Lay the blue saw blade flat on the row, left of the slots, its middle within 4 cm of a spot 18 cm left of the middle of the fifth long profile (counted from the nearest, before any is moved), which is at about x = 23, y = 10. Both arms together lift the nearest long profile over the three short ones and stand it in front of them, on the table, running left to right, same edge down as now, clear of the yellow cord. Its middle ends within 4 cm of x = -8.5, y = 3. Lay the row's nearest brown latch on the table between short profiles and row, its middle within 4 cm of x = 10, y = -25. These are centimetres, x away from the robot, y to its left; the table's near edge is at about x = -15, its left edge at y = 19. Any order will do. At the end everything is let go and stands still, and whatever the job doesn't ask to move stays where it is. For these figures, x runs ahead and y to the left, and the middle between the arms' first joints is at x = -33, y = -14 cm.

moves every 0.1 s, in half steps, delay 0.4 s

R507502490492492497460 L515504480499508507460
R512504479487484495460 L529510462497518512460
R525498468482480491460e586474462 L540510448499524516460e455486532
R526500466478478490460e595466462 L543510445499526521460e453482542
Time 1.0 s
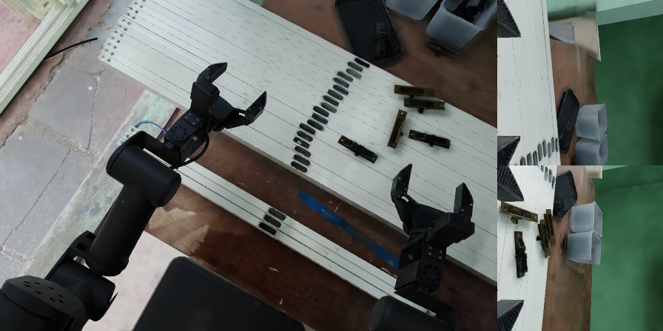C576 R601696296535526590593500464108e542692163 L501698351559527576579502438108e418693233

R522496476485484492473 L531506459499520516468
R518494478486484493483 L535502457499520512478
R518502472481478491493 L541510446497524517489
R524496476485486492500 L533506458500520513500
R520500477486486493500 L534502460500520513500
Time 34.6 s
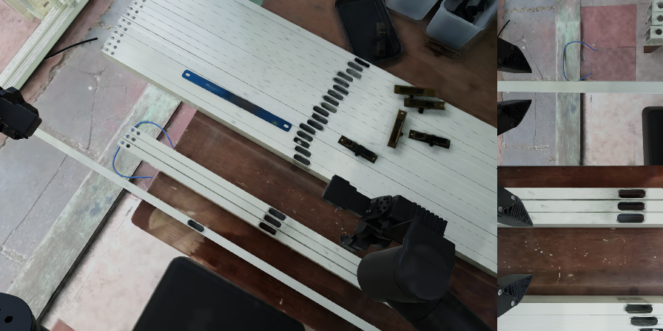C576 R556710269491599505550500586060e591643194 L371709321496600502452500412035e357611244

R504498547498500496500
R506498561496500495500
R503496573
R502496547498500496500
R503498545
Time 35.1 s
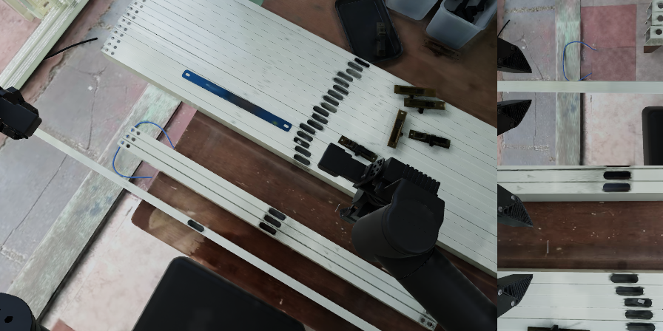C576 R558710282494600503550500587060e585641205 L371709321496600502452500412035e357611244

R506498561497500495500
R505496568e451474556
R502496547
R507498539498500496500
R506504537
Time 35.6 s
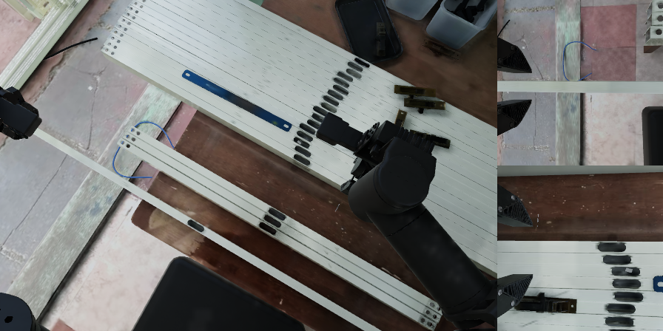C576 R559710298498600501550500587060e577639216 L371709321496600502452500412035e357611244

R502504532
R503502525
R503502521
R502502519
R501500517
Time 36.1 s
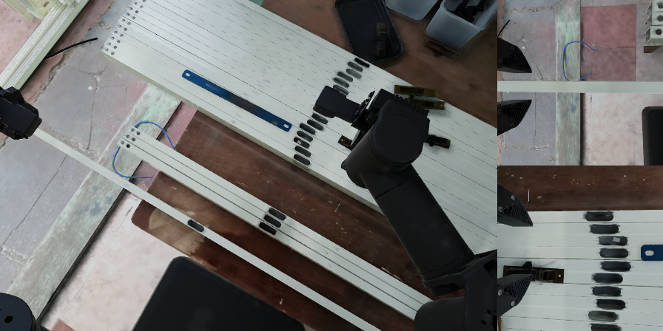C576 R560711308500600500550500587060e568636225 L371709321496600502452500412035e357611244

R501500515
R501500515
R501500515
R498498510
R497498504
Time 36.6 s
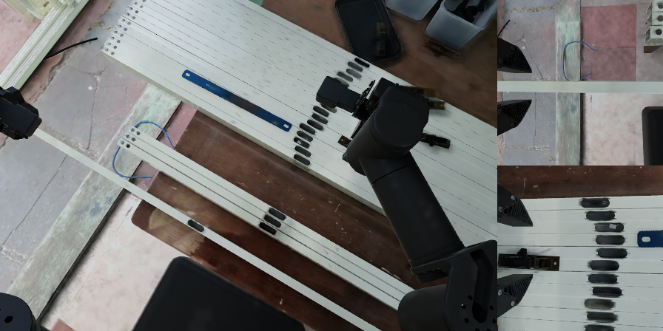C576 R561711313500600500550500587060e563635229 L371709321496600502452500412035e357611244

hold
hold
hold
R504512503500502500486
R509524505499506498486
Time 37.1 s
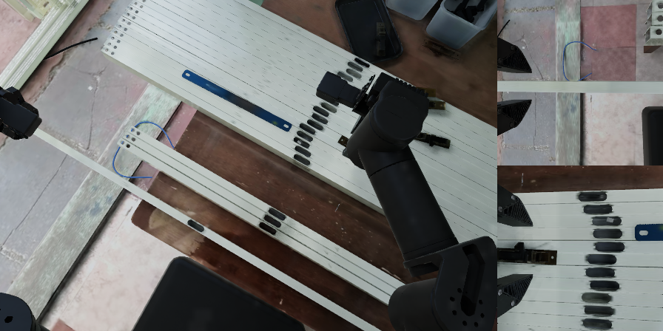C576 R561712315500600500550500587060e560635231 L371709321496600502452500412035e357611244

R506532499499504498490
R501530497
R503526496498502501500
R502520499
R500514500
R497512499
